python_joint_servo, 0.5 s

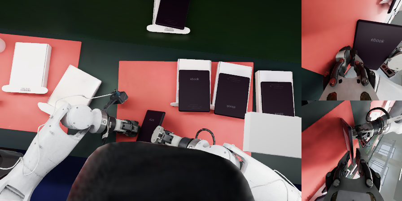R joints -71 -32 30 -129 -151 -30 -8, 235 -13 99, 23 75 -62, 18 59 79, 18. L joints 88 -62 -63 -99 12 7 -62, 253 58 10, -1 -76 -64, 0 -64 76, 0. Camera 184 0 1004, 18 2 -98, 12 -99 0
right.servo_j([-1.247, -0.562, 0.519, -2.250, -2.635, -0.522, -0.139])
right.gripper.move(0.018)
left.servo_j([1.536, -1.081, -1.108, -1.729, 0.208, 0.128, -1.090])
left.gripper.move(0.000)

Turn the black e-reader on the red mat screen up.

right.servo_j([-1.210, -0.612, 0.510, -2.263, -2.630, -0.662, -0.124])
right.gripper.move(0.024)
